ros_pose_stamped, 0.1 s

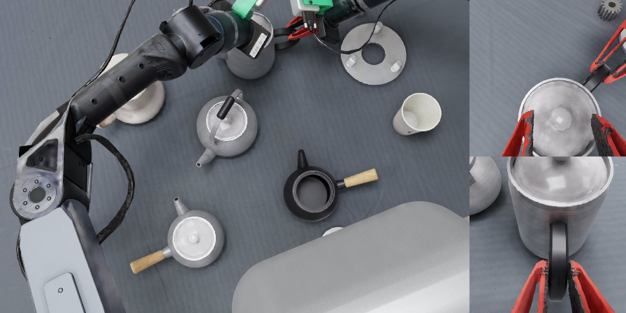R 541 -182 95, 18 70 -69, 97 -25 1, 12. L 557 -104 152, 30 -54 -79, -87 -50 1, 40. Camera 216 69 919, 17 -7 -98, -38 -93 0
right_pose: {position: {x: 0.5409, y: -0.1824, z: 0.0952}, orientation: {x: -0.726, y: -0.565, z: -0.311, w: 0.238}}
right_gripper: {position: 0.0124}
left_pose: {position: {x: 0.5569, y: -0.1037, z: 0.1520}, orientation: {x: 0.819, y: -0.473, z: 0.278, w: 0.168}}
left_gripper: {position: 0.0401}

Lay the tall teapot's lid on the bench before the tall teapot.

right_gripper: {position: 0.0000}
left_pose: {position: {x: 0.5578, y: -0.1047, z: 0.1485}, orientation: {x: 0.818, y: -0.473, z: 0.281, w: 0.167}}
left_gripper: {position: 0.0396}
